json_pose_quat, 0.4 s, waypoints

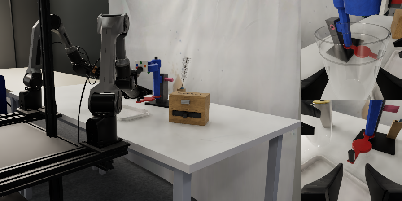R 358 -15 82, 72 56 -41, 61 -79 2, 40. L 391 155 118, 70 -60 -39, -68 -72 -13, 85. Camera -523 -1103 349, 65 73 -20, 75 -66 0
{"right": {"position": [0.358, -0.015, 0.082], "rotation": [0.171, -0.792, -0.276, -0.517], "gripper": 0.040}, "left": {"position": [0.391, 0.155, 0.118], "rotation": [0.154, 0.761, -0.342, 0.529], "gripper": 0.085}}

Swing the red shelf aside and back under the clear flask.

{"right": {"position": [0.359, -0.009, 0.081], "rotation": [0.174, -0.790, -0.278, -0.518]}, "left": {"position": [0.416, 0.152, 0.117], "rotation": [0.222, 0.730, -0.305, 0.570], "gripper": 0.044}}
